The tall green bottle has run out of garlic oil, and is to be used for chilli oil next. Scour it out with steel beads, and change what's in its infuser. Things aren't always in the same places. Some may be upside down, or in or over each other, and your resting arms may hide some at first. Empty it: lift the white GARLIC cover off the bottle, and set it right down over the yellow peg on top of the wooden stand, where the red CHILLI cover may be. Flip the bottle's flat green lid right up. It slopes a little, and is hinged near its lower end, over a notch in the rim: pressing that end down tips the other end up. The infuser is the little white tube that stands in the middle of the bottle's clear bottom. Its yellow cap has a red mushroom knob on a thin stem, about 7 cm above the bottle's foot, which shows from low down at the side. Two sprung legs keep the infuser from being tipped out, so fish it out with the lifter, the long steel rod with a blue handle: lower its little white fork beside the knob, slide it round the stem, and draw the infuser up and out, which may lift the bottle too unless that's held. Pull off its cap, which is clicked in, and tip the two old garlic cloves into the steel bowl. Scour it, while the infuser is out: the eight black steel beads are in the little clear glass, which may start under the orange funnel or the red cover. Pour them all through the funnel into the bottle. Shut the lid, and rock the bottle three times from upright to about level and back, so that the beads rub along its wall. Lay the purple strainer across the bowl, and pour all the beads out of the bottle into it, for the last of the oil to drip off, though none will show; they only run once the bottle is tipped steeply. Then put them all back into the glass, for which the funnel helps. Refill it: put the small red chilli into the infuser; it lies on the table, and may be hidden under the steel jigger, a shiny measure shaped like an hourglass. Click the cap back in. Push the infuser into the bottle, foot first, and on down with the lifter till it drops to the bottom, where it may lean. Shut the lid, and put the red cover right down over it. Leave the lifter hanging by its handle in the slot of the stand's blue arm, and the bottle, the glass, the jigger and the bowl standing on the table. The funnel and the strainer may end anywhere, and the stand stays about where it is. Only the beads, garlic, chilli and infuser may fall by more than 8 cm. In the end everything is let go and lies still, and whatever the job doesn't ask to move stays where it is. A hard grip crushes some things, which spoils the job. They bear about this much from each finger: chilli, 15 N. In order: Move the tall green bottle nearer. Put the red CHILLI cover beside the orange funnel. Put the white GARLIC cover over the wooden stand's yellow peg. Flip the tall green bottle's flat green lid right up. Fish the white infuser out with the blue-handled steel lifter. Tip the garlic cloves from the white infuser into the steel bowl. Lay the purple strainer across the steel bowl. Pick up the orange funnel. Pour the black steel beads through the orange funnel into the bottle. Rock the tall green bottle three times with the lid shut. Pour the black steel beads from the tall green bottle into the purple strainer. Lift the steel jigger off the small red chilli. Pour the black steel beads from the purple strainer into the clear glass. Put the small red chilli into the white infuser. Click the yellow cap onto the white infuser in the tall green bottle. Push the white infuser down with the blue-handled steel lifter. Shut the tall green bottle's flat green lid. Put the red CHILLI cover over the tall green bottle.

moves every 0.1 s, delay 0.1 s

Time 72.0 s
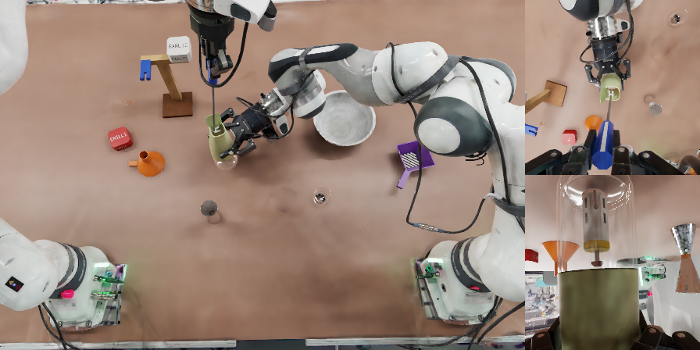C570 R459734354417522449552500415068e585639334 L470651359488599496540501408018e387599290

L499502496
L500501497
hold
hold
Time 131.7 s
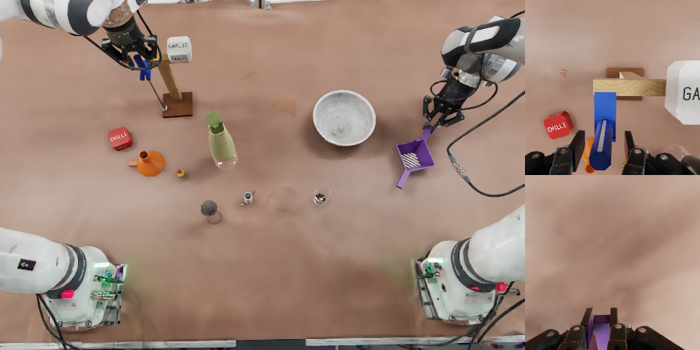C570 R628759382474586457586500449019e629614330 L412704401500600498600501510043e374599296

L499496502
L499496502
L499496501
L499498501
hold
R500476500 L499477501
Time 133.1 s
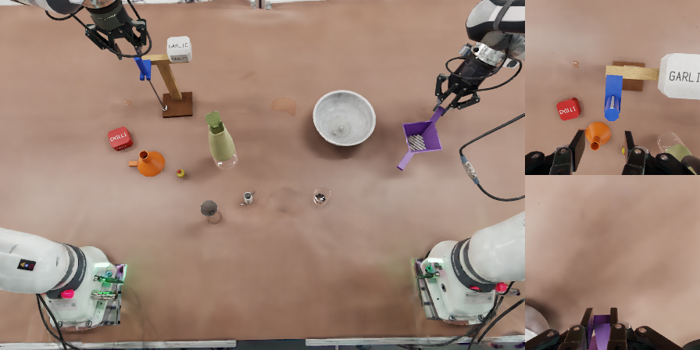C570 R627737386468587462578501437019e630605317 L411690395498600496599503516043e372596288

R480493497498516500490 L495534466503490498507
R476491500499518500490 L495536463503489498507
R478491499500514499490 L496527467503491498500
R473490500500515499490 L495528466503491498500
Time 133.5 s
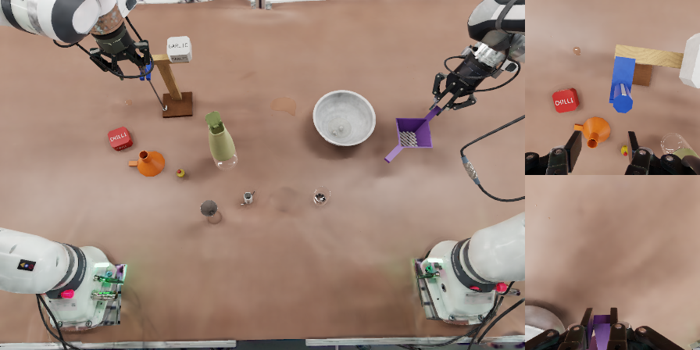C570 R623736387463586466568501427019e630604316 L409701388498600496597503524049e372596284

R468490501500516499490 L495529465504490498500
R464489502499518499490 L495534462504489499500
R470491500499514499490 L496528467504491499500
R468492501499514499490 L496528466503491499505
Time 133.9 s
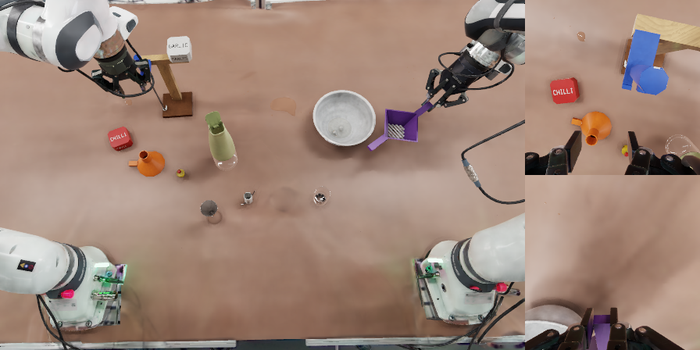C570 R615734389459587471558500418019e629602313 L408710380498600496595503531049e371595280

R465492502500516500490 L496529465504490498505
R460492504500518500490 L496533463504489498505
R467493501499514500490 L496527468504491499500
R465493501499514499490 L496528466503491499500
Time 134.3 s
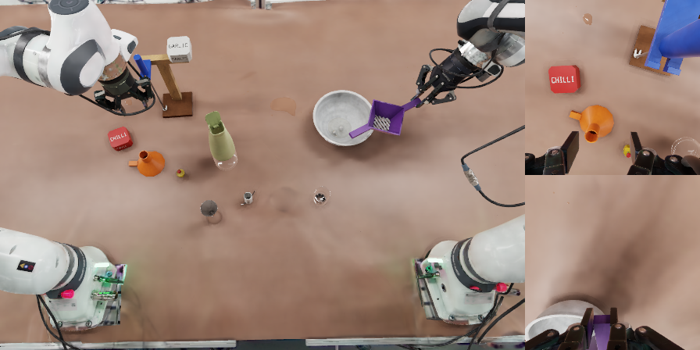C570 R606733392455587478546501411019e628602311 L407719372499600496593503537055e371595277

R462493503499516500490 L496528465504490499500
R457494505499518500490 L495532463504489499500
R465494502499514500490 L496526468504491499500
R469502500499513499490 L495528469504491499500
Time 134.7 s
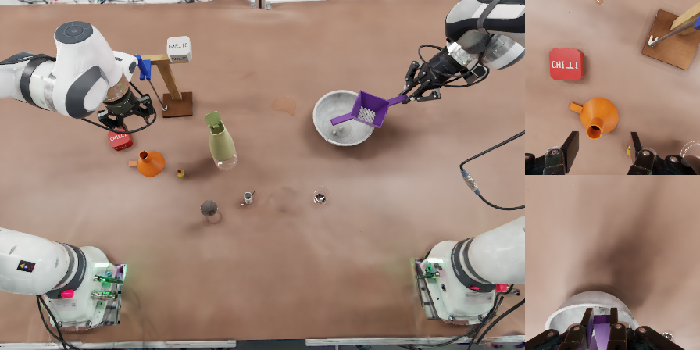C570 R596732394452586484533501406019e626601310 L406728364499600497590503544055e371595276

R474507500499511500490 L495527471504492499500
R476511499499511500490 L496528473504492499500
R479512499499509500490 L496525475503493499500
R485516498499507499490 L498523481503494499500
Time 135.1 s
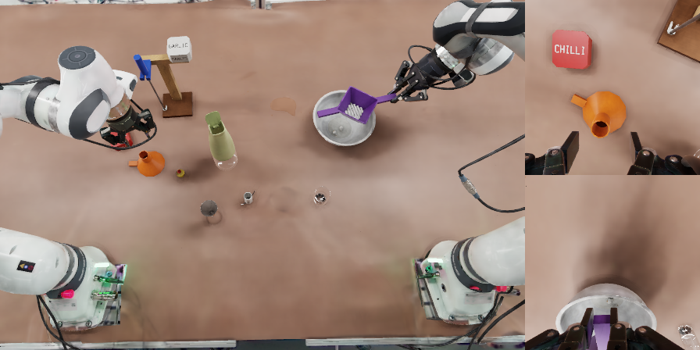C570 R590734395451586489525501403019e625601310 L404736358499600498587502549055e371595275

R490518498499505499490 L500521487503495499500
R493519498498503499490 L501520492502496499500
R494518498498502500490 L502519494502497499500
R494516499 L502518495502497499500
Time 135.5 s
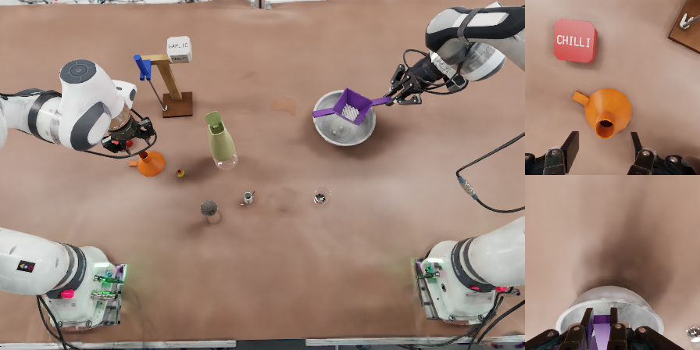C570 R589738395451587489522500402019e624602311 L404740356499600498586502550055e371595277

R494512500 L502516495502497499500
R494511500 L501515494502497499500
R493511501 L501514494502497499500
R493511501 L500514494
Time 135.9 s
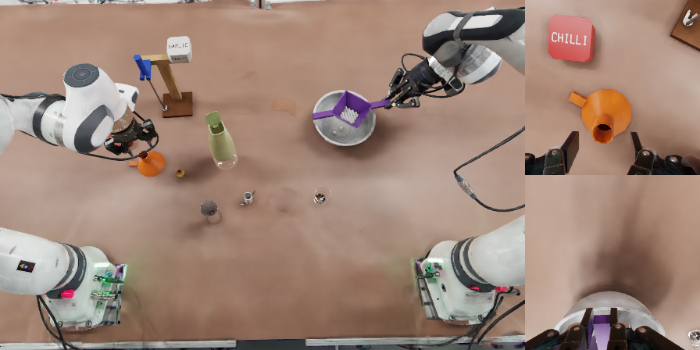C570 R589741395451587489521499402019e623603313 L404743357500600498586501551055e372595280

R494509501 L500512494
R494507501 L500509494
R494505501 L500507494
R494503502 L500505495
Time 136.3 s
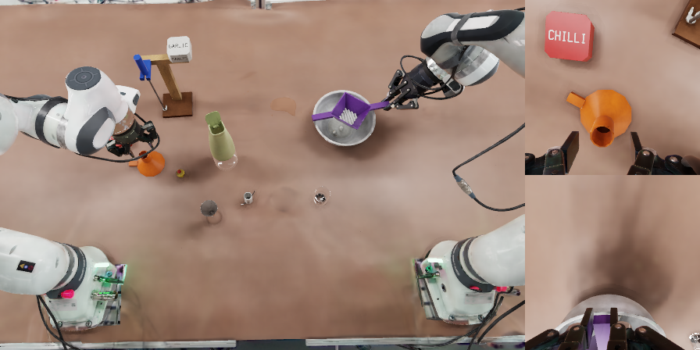C570 R589742394451587489521499402019e623603314 L404745356500600498586501551055e373595282

R494503502 L500505495
R496502502 L500505495
R497501502 L499504494
R499501501 L499503496
